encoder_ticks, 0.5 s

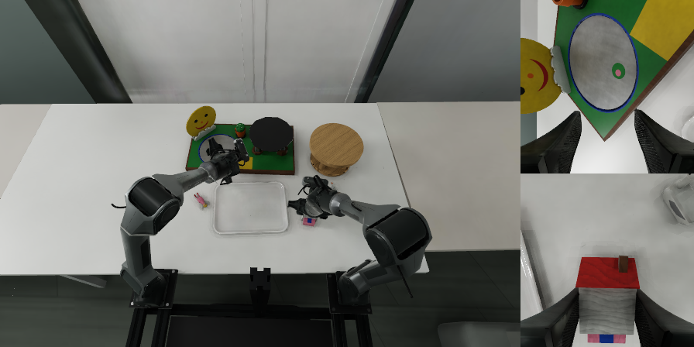R joints 31 89 -35 -15 31 54, 238 -197 36, 24 -5 -97, -19 -98 0, 50. L joints -38 112 -72 51 48 -13, 414 132 93, 59 30 -75, -66 -36 -66, 56. Camera -137 -21 907, 52 0 -86, 0 -100 0
2405,3061,1651,1872,2401,2660,50,1610,3317,1225,2626,2594,1898,56

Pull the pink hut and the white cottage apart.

2401,3004,1594,1926,2501,2615,37,1652,3149,1383,2468,2350,1985,57
